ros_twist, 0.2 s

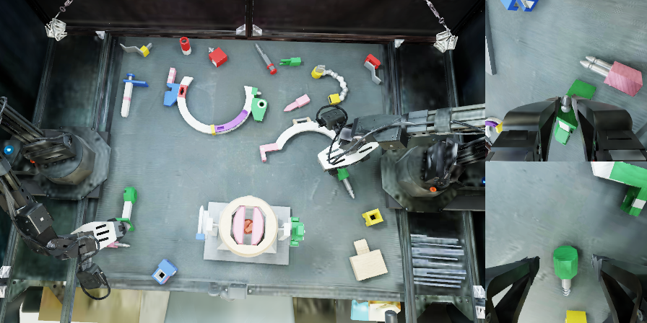R 13 -263 35, -9 -4 -100, 43 -90 -1, 56. L -171 297 53, 22 -43 -88, -20 86 -47, 12. Camera -254 -10 1008, 27 1 -96, 4 -100 0

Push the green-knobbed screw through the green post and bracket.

right_twist: {linear: {x: -0.001, y: -0.001, z: -0.025}, angular: {x: 0.00, y: 0.00, z: 0.00}}
right_gripper: {position: 0.056}
left_twist: {linear: {x: 0.000, y: 0.000, z: 0.000}, angular: {x: 0.00, y: 0.00, z: 0.00}}
left_gripper: {position: 0.000}
